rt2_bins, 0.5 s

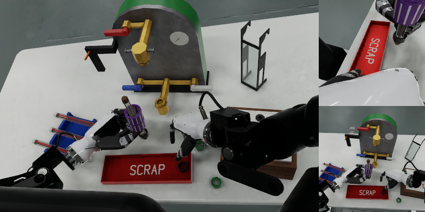R 311 -60 58, -32 68 -66, 94 33 -11, 40, tips -42 121 189, -44 179 205, -49 122 151, -69 128 142, -89 134 133. L 343 16 114, 6 -97 23, 100 6 -1, 14, tips 37 103 197, 40 153 209, 44 111 154, 66 116 149, 87 119 142. Camera 6 -209 714, 53 25 -81, 13 -97 -22

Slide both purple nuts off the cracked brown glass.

0 152 155 180 177 157 103 98 128 124 129 129 132 128 128 128 128 128 128 128 128 128 128 128 128 128 128 128 128 255 128 128 128 128 128 128 128 128 128 128 128 128 128 128 128
